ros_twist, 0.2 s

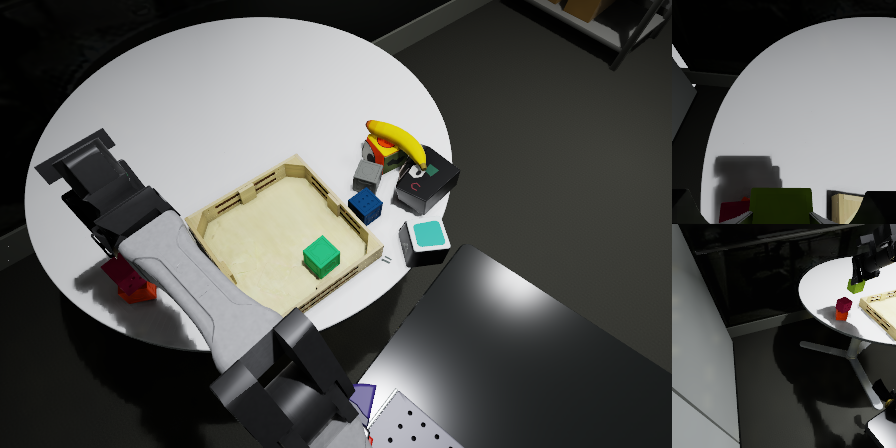R 637 -39 177, 77 -4 -63, -6 -100 -1, 42. Camera 160 12 767, 33 -39 -86, -75 -66 1

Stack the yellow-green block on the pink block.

twist: {linear: {x: 0.002, y: 0.001, z: -0.003}, angular: {x: 0.00, y: 0.00, z: 0.00}}
gripper: {position: 0.038}
